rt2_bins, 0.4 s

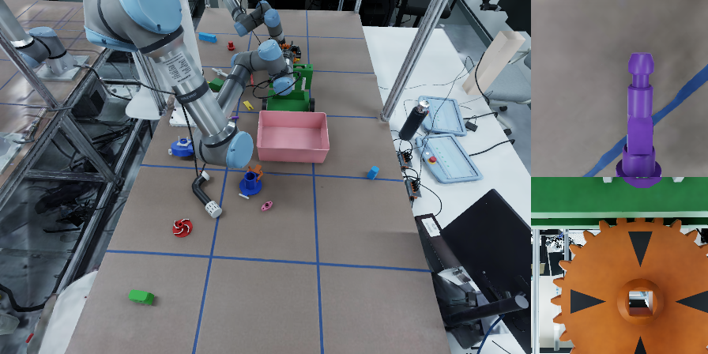R 444 64 349, 2 100 0, -100 2 1, 53. L 448 410 52, 26 25 -93, -69 72 0, 14. Camera 420 -1132 1012, -3 57 -82, 100 5 0

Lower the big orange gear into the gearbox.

0 128 128 114 128 128 128 218 128 128 128 128 128 128 255
